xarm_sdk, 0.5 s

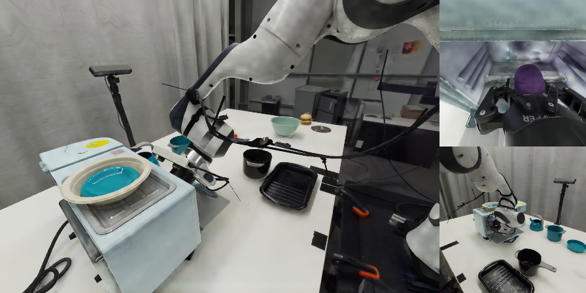R 632 325 63, 10 88 -46, 99 -11 0, 80. Camera 287 492 443, 49 -74 -45, -84 -54 -3
arm.set_servo_cartesian([631.9, 324.6, 62.9, -179.5, -62.5, 83.0])
arm.set_gripper_position(773)

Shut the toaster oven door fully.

arm.set_servo_cartesian([634.7, 325.3, 70.0, -180.3, -62.9, 83.6])
arm.set_gripper_position(769)
